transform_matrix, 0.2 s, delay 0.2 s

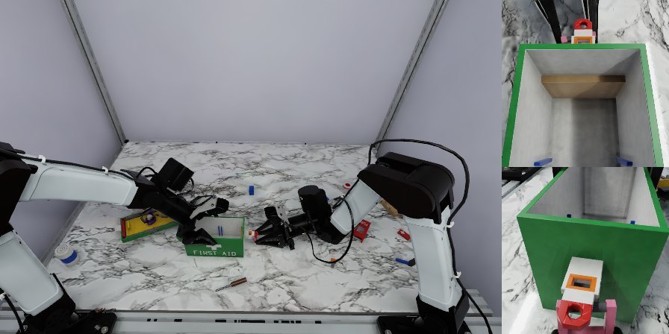R 230 -28 37, -17 95 -26, 98 18 0, 27. L 226 95 74, -1 -70 -71, -100 2 0, 74. Camera -175 -1 643, 76 0 -65, 1 -100 1
right matrix: -0.047 0.985 -0.169 0.230 0.257 0.175 0.950 -0.028 0.965 0.001 -0.261 0.037; gripper: 0.027
left matrix: -0.016 -1.000 -0.011 0.226 -0.711 0.019 -0.703 0.095 0.703 -0.003 -0.711 0.074; gripper: 0.074

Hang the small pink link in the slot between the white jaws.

right matrix: -0.042 0.984 -0.173 0.224 0.251 0.178 0.952 -0.027 0.967 -0.003 -0.254 0.038; gripper: 0.000
left gripper: 0.033
